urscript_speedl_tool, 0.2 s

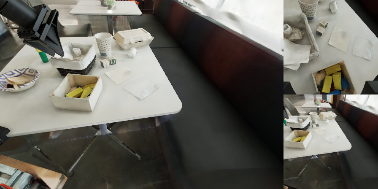R -257 212 398, 41 79 46, 88 -23 -41, 43. Camera 391, 3 68 73, 100 -5 0

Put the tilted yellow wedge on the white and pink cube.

speedl(in_tool([-0.085, 0.014, 0.113, -0.19, -0.17, -0.06]), a=5)
rq_move(109)
